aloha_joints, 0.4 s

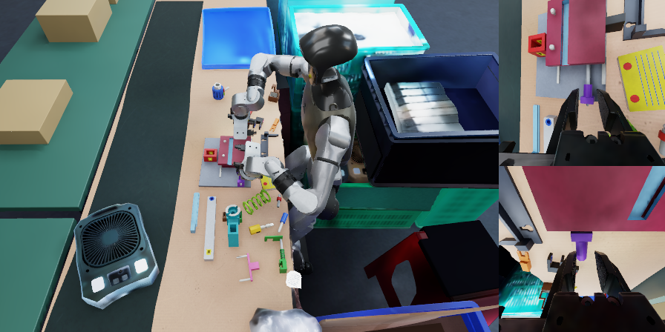R joints -78 -45 85 -17 4 85 66, 244 -152 37, -1 -25 -97, 100 -7 1, 25. L joints -35 57 -35 -32 0 43 -58, 244 70 62, 20 -51 -84, -96 5 -26, 25. Camera 260 737 948, -3 -61 -79, -100 5 0
[-0.610, 0.998, -0.617, -0.565, -0.003, 0.747, -1.018, 0.31, -1.359, -0.785, 1.484, -0.304, 0.066, 1.477, 1.153, 0.31]

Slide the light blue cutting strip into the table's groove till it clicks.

[-0.610, 0.998, -0.617, -0.565, -0.003, 0.747, -1.018, 0.31, -1.492, -0.806, 1.502, -0.376, 0.107, 1.538, 1.248, 0.32]
